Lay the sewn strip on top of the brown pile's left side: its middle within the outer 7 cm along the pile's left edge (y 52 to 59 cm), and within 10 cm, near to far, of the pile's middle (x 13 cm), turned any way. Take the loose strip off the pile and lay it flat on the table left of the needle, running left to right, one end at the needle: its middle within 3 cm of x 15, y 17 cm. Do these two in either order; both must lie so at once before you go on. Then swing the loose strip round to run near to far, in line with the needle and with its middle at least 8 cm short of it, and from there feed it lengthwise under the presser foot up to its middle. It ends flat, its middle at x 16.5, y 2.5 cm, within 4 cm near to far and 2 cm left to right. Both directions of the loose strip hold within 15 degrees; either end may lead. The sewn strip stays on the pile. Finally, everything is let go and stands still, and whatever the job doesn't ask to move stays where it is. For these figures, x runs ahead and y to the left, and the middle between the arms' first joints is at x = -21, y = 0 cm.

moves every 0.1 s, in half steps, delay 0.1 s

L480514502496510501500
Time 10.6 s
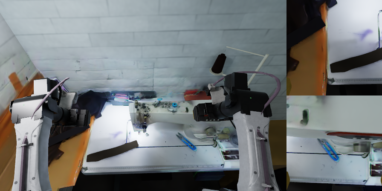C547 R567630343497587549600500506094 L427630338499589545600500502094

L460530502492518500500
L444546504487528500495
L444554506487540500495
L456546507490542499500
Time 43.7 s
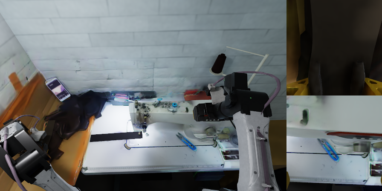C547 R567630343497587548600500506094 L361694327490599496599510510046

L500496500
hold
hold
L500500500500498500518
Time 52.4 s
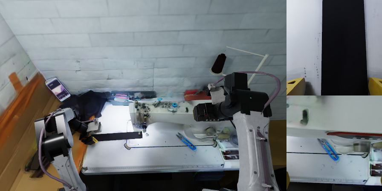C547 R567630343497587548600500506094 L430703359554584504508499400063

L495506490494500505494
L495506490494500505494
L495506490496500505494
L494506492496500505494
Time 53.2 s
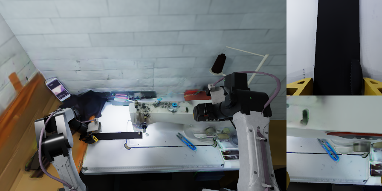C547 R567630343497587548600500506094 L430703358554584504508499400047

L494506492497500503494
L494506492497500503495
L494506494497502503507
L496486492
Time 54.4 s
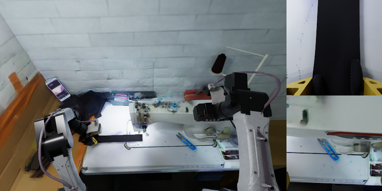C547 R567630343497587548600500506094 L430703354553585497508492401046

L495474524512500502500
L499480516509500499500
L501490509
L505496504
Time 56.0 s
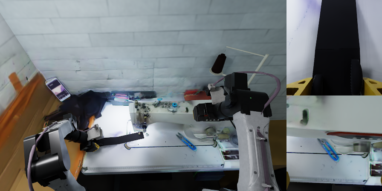C547 R567630343497587548600500506094 L435697344548586519531504405046

L538512432485456493500
L547518431487454494500
L543520436485460493500
L545520436485456493500
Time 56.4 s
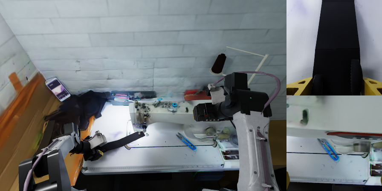C547 R567630343497587548600500506094 L441696334544584530550504414046

L549524438485452495500
L542524440482458497500
L540526445482452497500
L546530445484446499500
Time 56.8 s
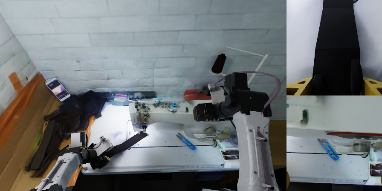C547 R567630343497587548600500506094 L450695327541583538564503423046

L536530450483450501500
L532530458483442501500
L533532460482436503500
L521532465484442504500
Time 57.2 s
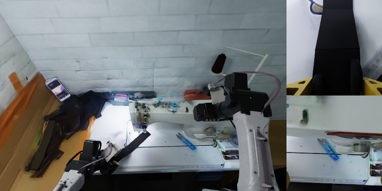C547 R567630343497587548600500506094 L462694320537583542574501433046

L518530476488432505500
L526532477489428507500
L515530484493436508500
L513524498498428508500
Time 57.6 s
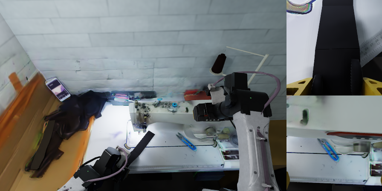C547 R567630343497587548600500506094 L473696312530585542584497446046

L529512509504426508500
L530498518510438503500
L530494526513438500500
L528496525515444500500
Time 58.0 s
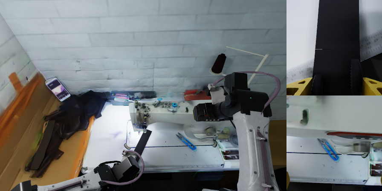C547 R567630343497587548600500506094 L479699309517589542594499465046

L531500522514450502500
L521502519514456502500
L515502519511464504500
L509504519511470504500
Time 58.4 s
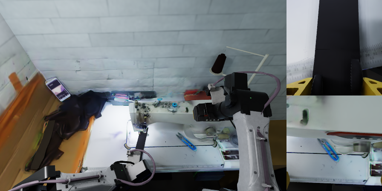C547 R567630343497587548600500506094 L486699310508588547599499486046

L507504519511474505500
L504506516510478507500
L504506514512480508500
L504506514512482508500
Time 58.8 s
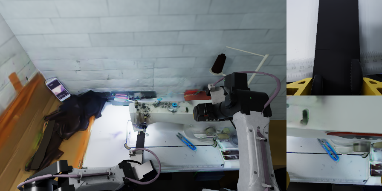C547 R567630343497587548600500506094 L490700311504588547600498496046

L504506514512484508500
L500504515510486507500
L493504515510490507500
L490504514510492507500
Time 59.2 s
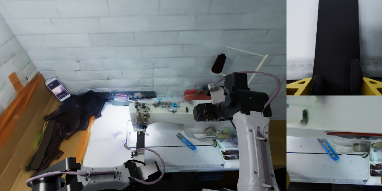C547 R567630343497587548600500506094 L492700311501588548600498502046

L488504513512494510500
L488504513512496510500
L488504513512496510500
L490502512510496507500
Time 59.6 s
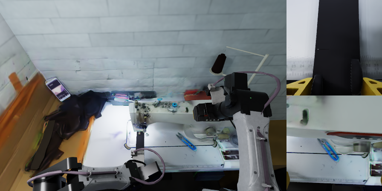C547 R567630343497587548600500506094 L492700312500587549600499503046

L493500508506498506500
L496500505
hold
hold
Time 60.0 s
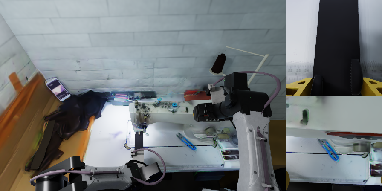C547 R567630343497587548600500506094 L491700313496585552600502504046

hold
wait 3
L499502518
L498502539
L500502561
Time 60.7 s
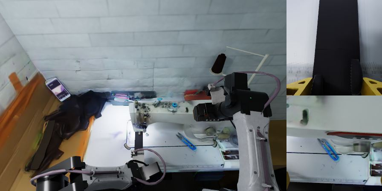C547 R567630343497587548600500506094 L491700314496585552600502505046

L500502567
L500502548497506501500
L500504540496508501500
L501504536496508499500
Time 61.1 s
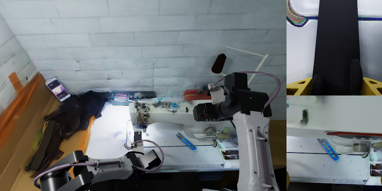C547 R567630343497587548600500506094 L490700324495585553600502507046

L503504537496506499500
L503504530496506499500
L504504522496506499500
L502504520
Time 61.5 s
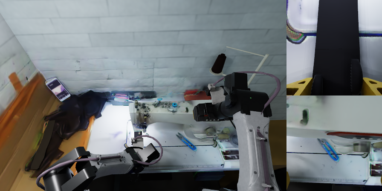C547 R567630343497587548600500506094 L490701329495585552600502505046

L505504518
L504506520
L504506520
L502504520
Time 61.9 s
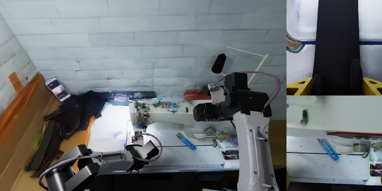C547 R567630343497587548600500506094 L490701332495585552600503505046

L502502513
L503502509
L505502506
L505502506
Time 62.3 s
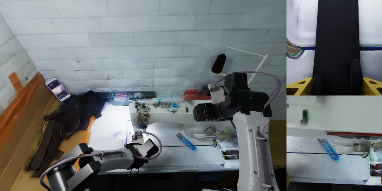C547 R567630343497587548600500506094 L490702333495585552600503504046

L505500506
L505500506
L503502503
hold
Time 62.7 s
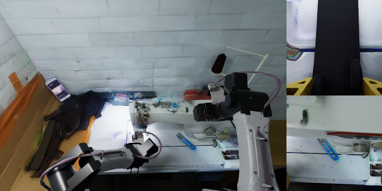C547 R567630343497587548600500506094 L490702334496586552600502504046

hold
hold
hold
L497500501500498500522
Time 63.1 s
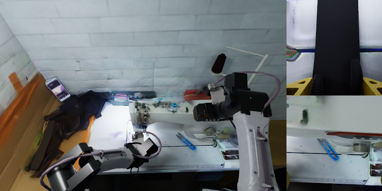C547 R567630343497587548600500506094 L490702334497586551600501503046

L497500501500498500522
L498500499500500500512
hold
hold
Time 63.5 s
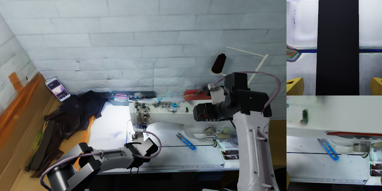C547 R567630343497587548600500506094 L490702334497586551600501503067

hold
L500478487
L501456475
L505416458
L516380448509498492500
L520368450512496489500
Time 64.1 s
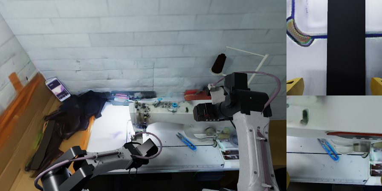C547 R567630343497587548600500506094 L488696328493588547600507502067

L516376455512494487500
L510418476512492489500
L507456492509492490500
L500482500508492496500
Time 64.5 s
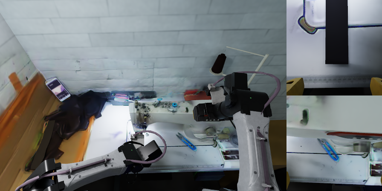C547 R567630343497587548600500506094 L490680321497587549600503501067

L497488497504496499500
L499488497504496499500
L498488499
L500488500
